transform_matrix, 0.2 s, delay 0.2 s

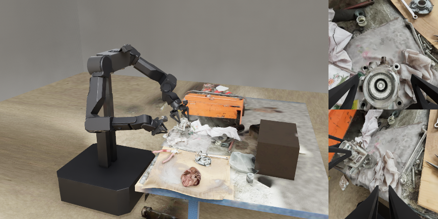R 439 -198 120, 56 63 -54, 36 -77 -53, 15. L 503 -19 134, 59 -27 -76, -43 -91 -1, 84. Camera 985 -1733 855, -32 88 -34, 94 34 0
right matrix: 0.749 0.361 0.556 0.439 -0.098 -0.769 0.631 -0.198 0.655 -0.527 -0.541 0.120; gripper: 0.015
left matrix: 0.684 -0.425 0.593 0.503 -0.325 -0.905 -0.275 -0.019 0.654 -0.005 -0.757 0.134; gripper: 0.084

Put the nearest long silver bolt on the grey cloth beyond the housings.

right matrix: 0.756 0.354 0.551 0.438 -0.098 -0.770 0.631 -0.198 0.647 -0.531 -0.547 0.116; gripper: 0.016
left matrix: 0.699 -0.417 0.580 0.475 -0.320 -0.909 -0.267 -0.005 0.639 0.001 -0.769 0.160; gripper: 0.085
